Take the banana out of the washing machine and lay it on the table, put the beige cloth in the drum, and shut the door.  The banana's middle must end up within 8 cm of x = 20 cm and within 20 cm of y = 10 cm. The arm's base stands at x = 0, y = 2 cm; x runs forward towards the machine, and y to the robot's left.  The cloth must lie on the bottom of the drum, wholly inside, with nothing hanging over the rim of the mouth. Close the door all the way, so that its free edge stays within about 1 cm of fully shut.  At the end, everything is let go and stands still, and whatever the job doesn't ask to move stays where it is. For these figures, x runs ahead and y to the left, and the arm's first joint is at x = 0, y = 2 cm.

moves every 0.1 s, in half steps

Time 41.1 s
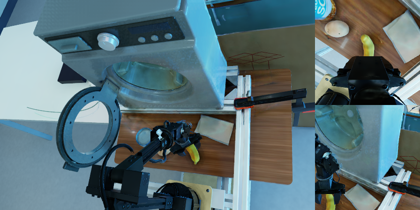C556 R441689300492600495412491453040

R526492521507468492500
R526500521508466490500
R528502522508466490500
R531504525510466491500
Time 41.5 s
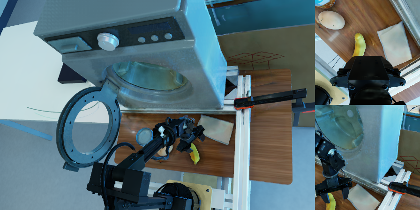C556 R446688304498600500427499432040

R531506525510466491500
R529504524510466491500
R529504524508464490500
R531504525509464488500
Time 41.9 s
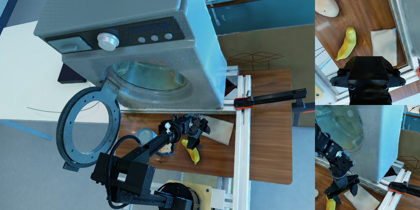C556 R452690308503600507448508415040

R522516521507476492500
R514526514504488495500
R509526510501490496500
R508518507501492498500
